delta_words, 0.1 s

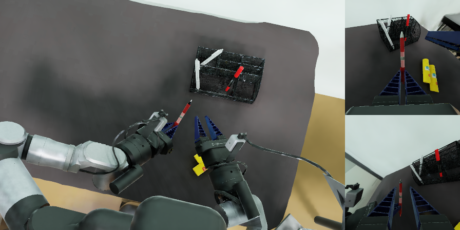R 87 1101 156, -30 17 94, 77 63 12, 39. L 3 1173 145, 63 59 51, 72 -19 -67, 12. Camera 1278, 0 99 15, 100 0 0

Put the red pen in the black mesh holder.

R right 0 tipaway 0 close 1 L right 8 up 4 away 5 tipaway 4 cw 7 tipright 2 close 12
